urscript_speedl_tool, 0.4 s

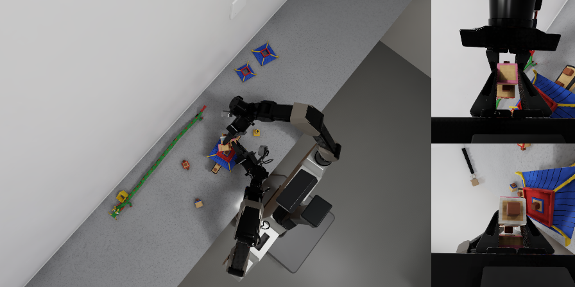R 45 1096 192, -60 47 -64, 46 86 20, 31. L 82 1079 185, -54 6 84, 46 85 24, 31. Camera 1303, 0 99 17, 100 0 0

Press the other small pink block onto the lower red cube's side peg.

speedl(in_tool([0.000, 0.000, 0.000, 0.00, 0.00, 0.00]), a=5) # right
rq_move(255) # right
speedl(in_tool([-0.002, -0.007, -0.004, 0.00, 0.00, -0.01]), a=5) # left
rq_move(255) # left
